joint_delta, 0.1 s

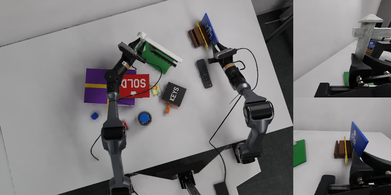R joints -8 118 -54 -20 -41 13, 519 -315 72, 93 9 -36, 10 -100 0, 19. L joints -13 140 -114 77 -40 -67, 609 25 159, 61 -77 -16, -78 -62 0, 21. Camera 223 105 1470, 10 -2 -99, -27 -96 -1

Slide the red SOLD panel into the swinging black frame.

R494458573492455467502 L500500500500500500487
